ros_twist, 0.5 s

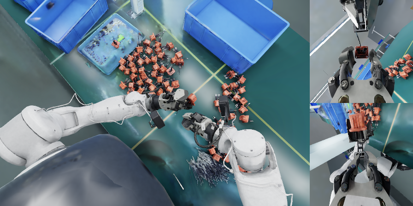R 374 11 332, -7 76 -64, -10 -64 -76, 11. L 431 50 300, 55 -64 53, -1 -64 -77, 42. Camera 203 -10 1034, 17 19 -97, 74 -68 0

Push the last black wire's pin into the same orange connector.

right_twist: {linear: {x: -0.042, y: -0.085, z: -0.096}, angular: {x: -0.26, y: -0.18, z: 0.32}}
right_gripper: {position: 0.012}
left_twist: {linear: {x: 0.000, y: 0.000, z: 0.000}, angular: {x: 0.00, y: 0.00, z: 0.00}}
left_gripper: {position: 0.000}
